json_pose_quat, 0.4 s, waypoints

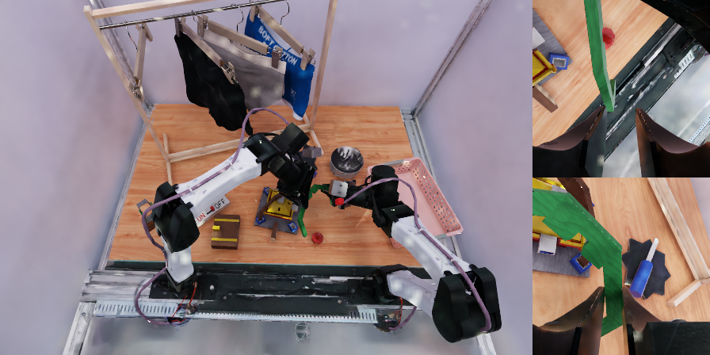R 277 -128 156, 40 86 -32, 82 -18 55, 14. L 208 -51 201, -5 -58 -81, -52 -68 52, 26. Camera -165 40 956, 51 2 -86, 2 -100 -1
{"right": {"position": [0.277, -0.128, 0.156], "rotation": [0.151, -0.521, -0.622, -0.565], "gripper": 0.014}, "left": {"position": [0.208, -0.051, 0.201], "rotation": [0.300, 0.914, -0.265, 0.060], "gripper": 0.026}}

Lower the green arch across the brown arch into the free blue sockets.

{"right": {"gripper": 0.000}, "left": {"position": [0.209, -0.058, 0.168], "rotation": [0.282, 0.924, -0.254, 0.045]}}
